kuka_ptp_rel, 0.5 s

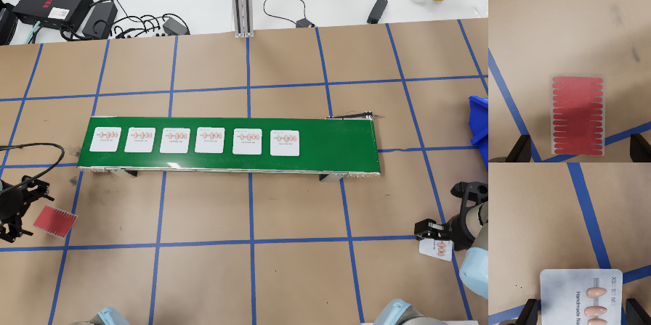R joints 49 -95 152 -147 -89 -23, 298 -454 6, 0 1 -100, -32 -95 -1, 83. L joints -49 -92 -133 -46 89 -28, 383 524 61, 0 0 -100, 93 -36 0, 88. Camera 173 -22 811, 41 4 -91, -2 -100 -5

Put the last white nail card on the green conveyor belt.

R: PTP_REL {A1 0.26, A2 -2.04, A3 -0.41, A4 2.28, A5 -0.29, A6 0.25}
R: GRIP(63.1)
